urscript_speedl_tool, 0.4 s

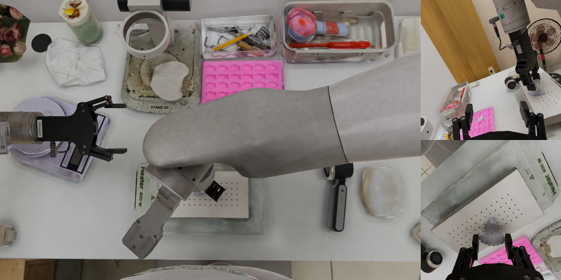R -41 684 87, 0 100 0, -81 1 59, 38. L -182 624 176, 100 0 -1, -1 34 -94, 69. Camera 878, -3 97 24, 100 4 0

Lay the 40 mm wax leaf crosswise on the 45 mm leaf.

speedl(in_tool([-0.005, 0.000, 0.025, 0.00, 0.00, 0.00]), a=5) # right
rq_move(141) # right
speedl(in_tool([0.000, 0.000, 0.000, 0.00, 0.00, 0.00]), a=5) # left
rq_move(0) # left
